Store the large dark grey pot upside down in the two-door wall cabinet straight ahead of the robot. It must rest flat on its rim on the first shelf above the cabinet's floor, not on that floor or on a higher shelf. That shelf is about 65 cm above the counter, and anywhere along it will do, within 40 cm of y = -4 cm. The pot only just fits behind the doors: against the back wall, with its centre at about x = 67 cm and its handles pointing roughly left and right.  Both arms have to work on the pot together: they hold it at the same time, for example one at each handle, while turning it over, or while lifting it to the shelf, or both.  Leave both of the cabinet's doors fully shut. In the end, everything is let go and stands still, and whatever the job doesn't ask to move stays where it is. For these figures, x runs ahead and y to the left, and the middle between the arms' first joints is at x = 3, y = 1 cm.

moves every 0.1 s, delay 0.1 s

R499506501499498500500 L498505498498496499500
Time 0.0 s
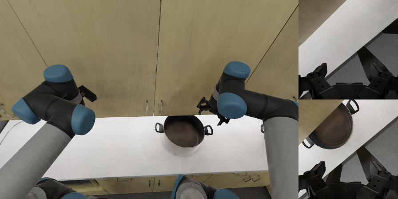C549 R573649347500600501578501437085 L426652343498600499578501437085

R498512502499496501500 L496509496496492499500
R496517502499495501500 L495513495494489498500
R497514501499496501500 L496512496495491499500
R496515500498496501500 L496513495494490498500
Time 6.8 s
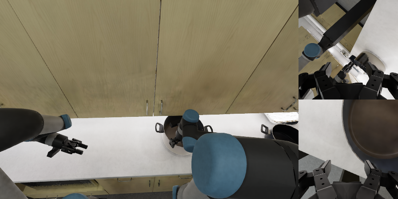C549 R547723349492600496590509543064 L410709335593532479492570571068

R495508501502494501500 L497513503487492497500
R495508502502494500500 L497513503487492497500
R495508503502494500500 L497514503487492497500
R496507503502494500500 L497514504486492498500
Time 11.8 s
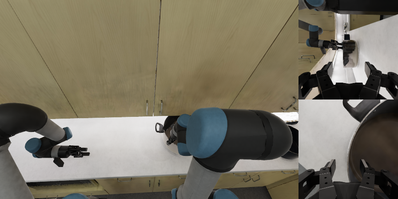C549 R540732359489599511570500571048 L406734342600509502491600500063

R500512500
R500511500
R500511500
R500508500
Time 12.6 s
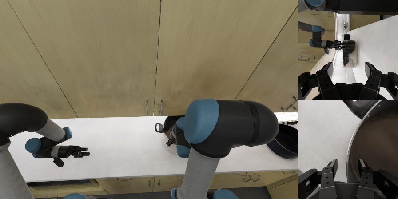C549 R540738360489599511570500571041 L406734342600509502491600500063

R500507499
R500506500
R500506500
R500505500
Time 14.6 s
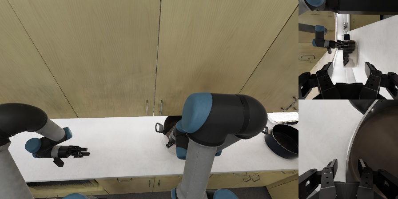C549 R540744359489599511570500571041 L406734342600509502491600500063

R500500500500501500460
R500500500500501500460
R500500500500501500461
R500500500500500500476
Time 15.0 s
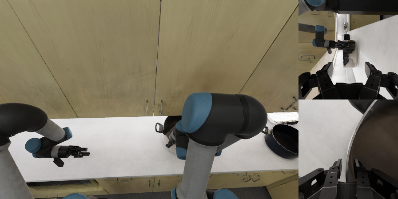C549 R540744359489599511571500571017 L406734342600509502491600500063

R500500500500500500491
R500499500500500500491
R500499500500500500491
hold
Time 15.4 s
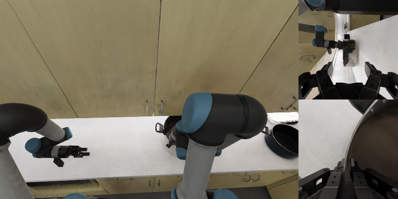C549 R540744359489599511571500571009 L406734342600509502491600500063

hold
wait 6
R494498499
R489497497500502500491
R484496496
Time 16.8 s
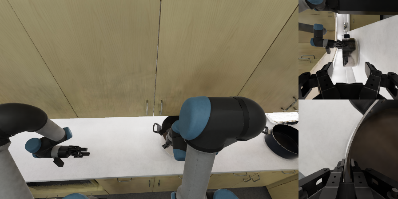C549 R533742357489599511573500568009 L406734342600509502491600500063

R484499498500503500491
R486499498
R485499498501503500491
R485499497
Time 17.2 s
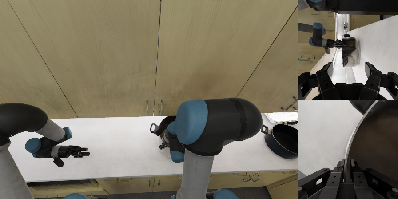C549 R528742355490599511576500565010 L406734342600509502491600500063

R483500497501502500491
R484500497500502500491
R484500498
R487500499500502500491
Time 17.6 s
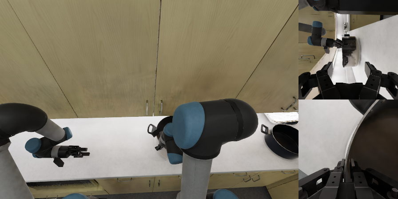C549 R522742353490599512577500563010 L406734342600509502491600500063

R487500499
R486500498501502500491
R484500497501502500491
R483501497
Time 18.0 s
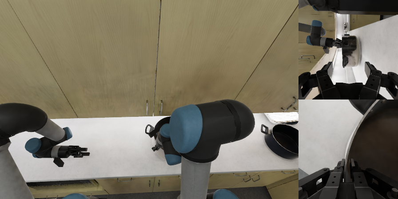C549 R517742352490599512579500562010 L406734342600509502491600500063

R483501497500502500491
R483501497
R489500499
R489500499500501500491
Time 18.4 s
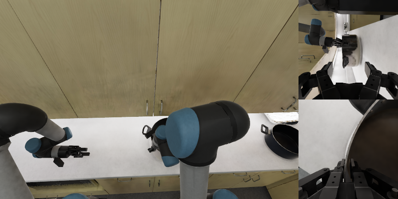C549 R512742350490599512580500560010 L406734342600509502491600500063

R488500498
R484500497500502500491
R484501497
R484501497501502499491
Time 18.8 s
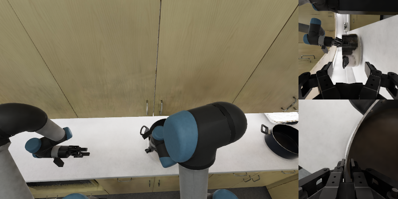C549 R507742349490599512581501558009 L406734342600509502491600500063

R483501496
R487500497501502500491
R487500498
R486500498
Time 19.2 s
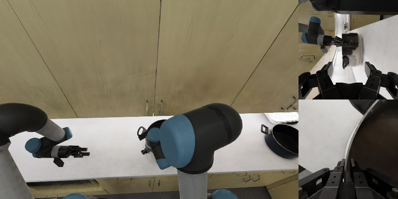C549 R502742347491599513583500556010 L406734342600509502491600500063

R483501496500501500491
R483501496
R484501496
R484500496500501500491
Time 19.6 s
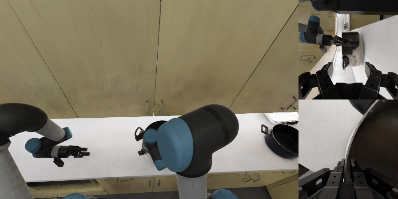C549 R497742345491599513583500555010 L406734342600509502491600500063

R486500496
R485501496
R485501496500501499491
R484501496
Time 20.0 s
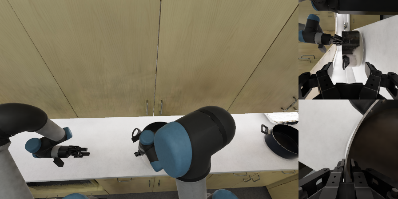C549 R492742343491599513584501554009 L406734342600509502491600500063

R484500496
R484501496501501500491
R483501495
R485501496
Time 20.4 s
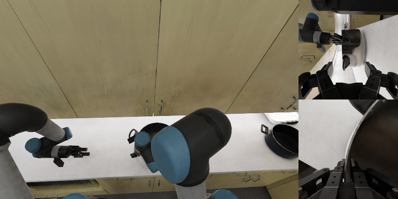C549 R486742341492599513585500553010 L406734342600509502491600500063

R485500496
R485501496
R484501495500501500491
R484501495
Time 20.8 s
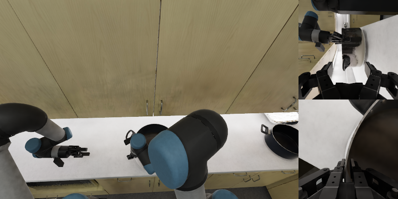C549 R481742339492599513585500552010 L406734342600509502491600500063

R484500495
R484501494
R485501495
R485501495
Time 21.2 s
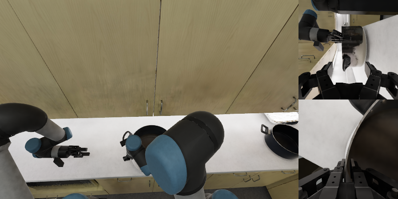C549 R476742336492599513586500551010 L406734342600509502491600500063

R485501495
R484501494
R484501494
R484501494
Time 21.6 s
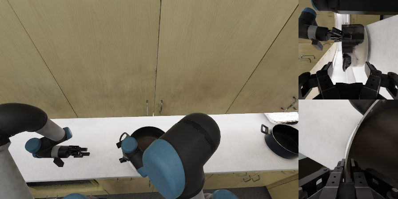C549 R471742334492599513586500551010 L406734342600509502491600500063

R484501493
R487501494
R487501494
R486501495
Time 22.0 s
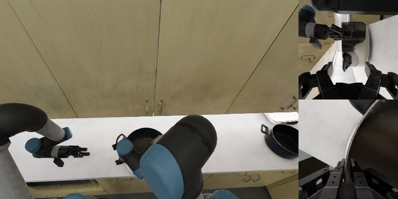C549 R466742331492599513586500551010 L406734342600509502491600500063

R484501493
R484500493
R485501492
R485501493
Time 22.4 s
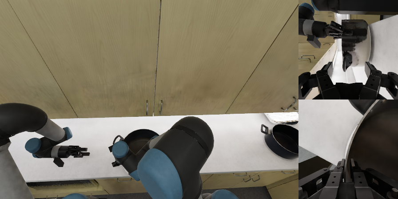C549 R461742328492599513586500551010 L406734342600509502491600500063

R489501495
R488501495
R487501494
R485501492
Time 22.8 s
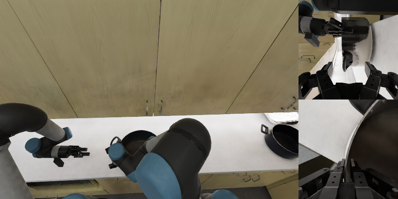C549 R457742326492599513586500551010 L406734342600509502491600500063

R485500492
R485501492
R485501492500499500491
R486501492
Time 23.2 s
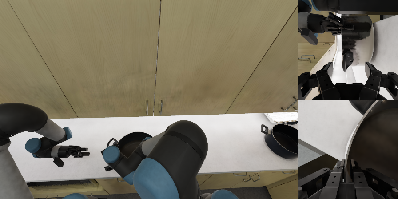C549 R452742322492599513586500552010 L406734342600509502491600500063

R486501492500498500491
R486501491
R486501491
R486501491
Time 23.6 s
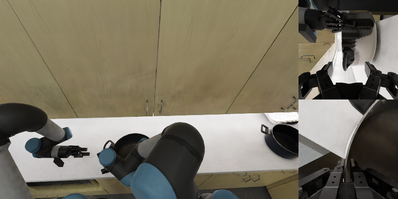C549 R447742319492599513585500553010 L406734342600509502491600500063

R489501493
R490502494501499500491
R491502494
R489502493501498500491
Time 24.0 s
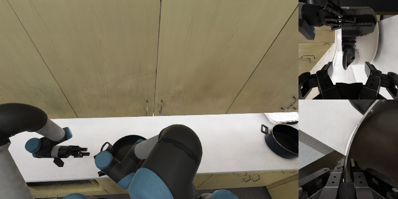C549 R444742316492599513585500553010 L406734342600509502491600500063

R490502494
R491502494
R492502495
R492502495
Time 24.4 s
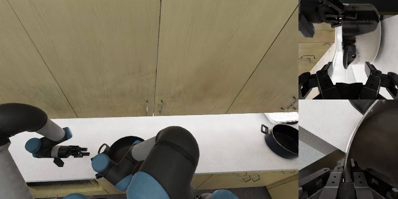C549 R441742314491599513584500554009 L406734342600509502491600500063

R493502497500499500491
R494502497
R495501497
R495501497
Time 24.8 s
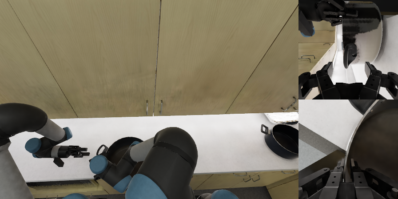C549 R439743312491599513584500555009 L406734342600509502491600500063

R495502497
R495502498
R496502498500499500491
R496501498
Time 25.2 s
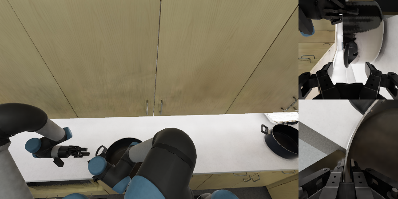C549 R438743311491599513584500555009 L406734342600509502491600500063

R496501498
R496501498
R497502498
R497502498
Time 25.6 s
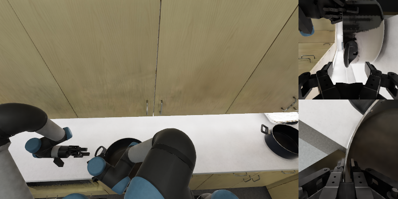C549 R437743310491599513583500555009 L406734342600509502491600500063

R496502498
R496501499
R496501499500499500491
R496502499
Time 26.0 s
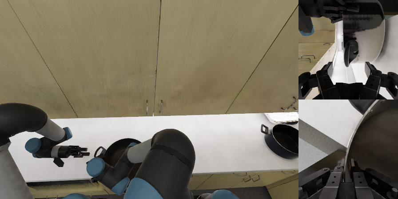C549 R436743309491599513583500556009 L406734342600509502491600500063

R496502498
R496502498
R497501498
R498501499
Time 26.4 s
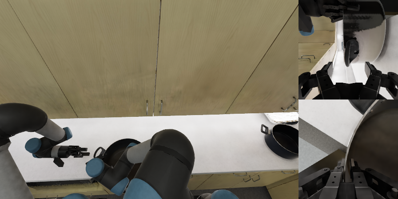C549 R436743309491599513583500556009 L406734342600509502491600500063

R498501500
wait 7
R500500500500499500540
R500500500500499500540
R500500500500500500540
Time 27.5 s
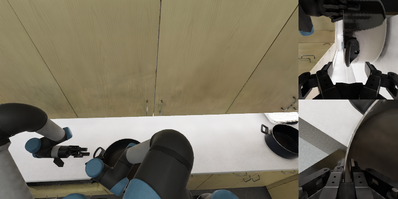C549 R435743309491599513582500557015 L406734342600509502491600500063

R500500500500500500530
R501500500500500500518
R501501499500500500506
hold
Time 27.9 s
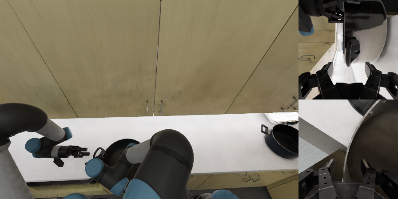C549 R435743309491599513582500557051 L406734342600509502491600500063

hold
R502501500
R502501500
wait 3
R500479498
R498458496
